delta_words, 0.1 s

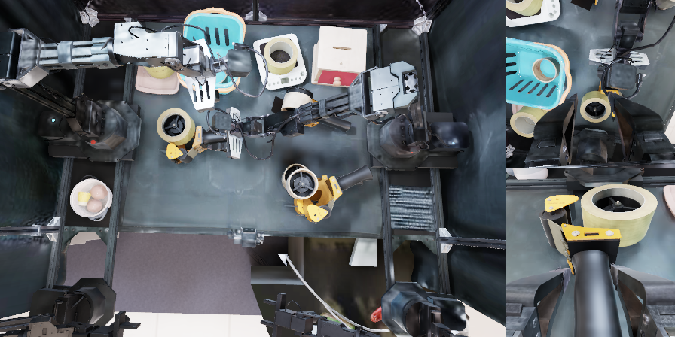R -131 906 261, -85 53 -2, -1 3 100, 45. L -97 685 319, 21 97 9, 14 6 -99, 42. Camera 959, 0 98 18, 100 0 0

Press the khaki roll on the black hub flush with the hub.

R right 5 down 20 away 1 tipright 1 close 10 L left 75 down 52 near 26 tipaway 2 ccw 7 tipright 5 open 11
